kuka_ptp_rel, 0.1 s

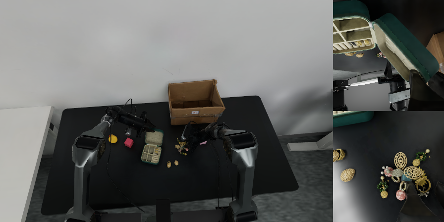R joints 7 124 -63 55 31 -107, 380 -153 27, 16 44 -88, 91 -40 -4, 34. L joints -10 137 -98 -60 64 -51, 430 35 110, -6 -78 -62, 96 -21 18, 18. Camera -80 -5 1050, 55 -4 -83, -5 -100 1

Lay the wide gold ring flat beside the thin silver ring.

R: PTP_REL {A1 0.04, A2 0.21, A3 -0.10, A4 0.20, A5 -0.08, A6 -0.19}
R: GRIP(34.1)
L: GRIP(16.4)
